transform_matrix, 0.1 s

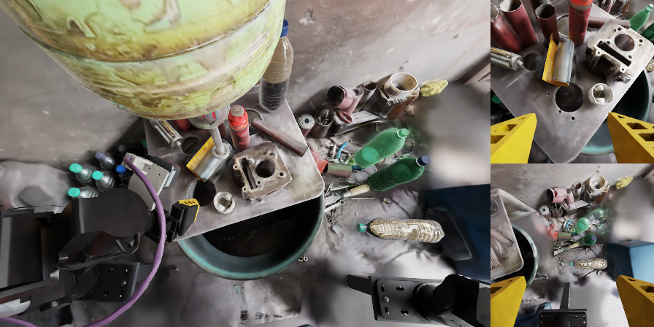R 274 -403 312, 46 0 -89, 0 -100 0, 93. L 172 152 131, 60 -33 -73, -44 -89 5, 72. Camera 71 -5 542, 38 5 -92, 5 -100 -4
right matrix: 0.887 -0.002 0.463 0.274 0.000 -1.000 -0.005 -0.403 0.463 0.004 -0.887 0.312; gripper: 0.093
left matrix: 0.667 -0.445 0.597 0.172 -0.297 -0.894 -0.334 0.152 0.683 0.045 -0.729 0.131; gripper: 0.072

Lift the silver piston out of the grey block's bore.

left matrix: 0.611 -0.462 0.643 0.165 -0.251 -0.883 -0.396 0.123 0.751 0.081 -0.655 0.124
